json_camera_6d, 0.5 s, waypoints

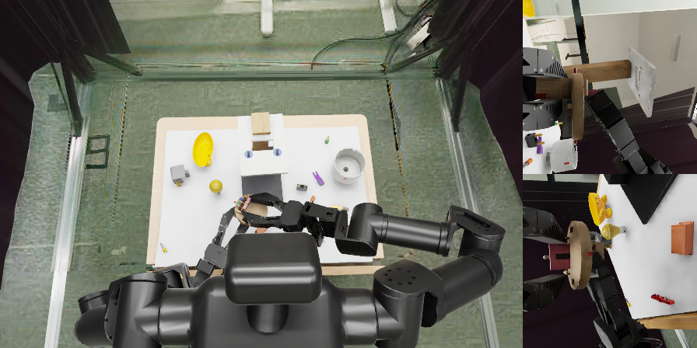R -36 97 1161, -86 -17 48, -42 77 -48, 47. L -63 117 1211, 45 -88 15, 89 46 -3, 28. Camera 1334, 1 -34 -94
{"right": {"position": [-0.036, 0.097, 1.161], "rotation": [0.283, 0.614, 0.736, -0.419, 0.770, -0.481], "gripper": 0.047}, "left": {"position": [-0.063, 0.117, 1.211], "rotation": [0.042, -0.142, -0.989, 0.890, 0.456, -0.027], "gripper": 0.028}}

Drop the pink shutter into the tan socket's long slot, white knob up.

{"right": {"position": [-0.004, 0.087, 1.145], "rotation": [0.270, 0.711, 0.649, -0.526, 0.674, -0.520], "gripper": 0.047}, "left": {"position": [-0.064, 0.117, 1.213], "rotation": [0.047, -0.145, -0.988, 0.890, 0.456, -0.024], "gripper": 0.014}}
